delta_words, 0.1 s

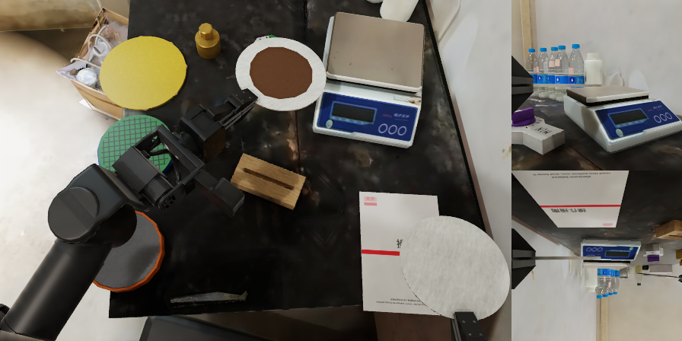R 291 607 3, 0 16 99, 0 -99 16, 3. L -16 594 352, 69 12 71, -8 99 -9, 3. Camera 719, 0 93 36, 100 0 0

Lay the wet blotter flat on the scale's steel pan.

R close 3 L right 72 up 6 away 13 ccw 3 close 3
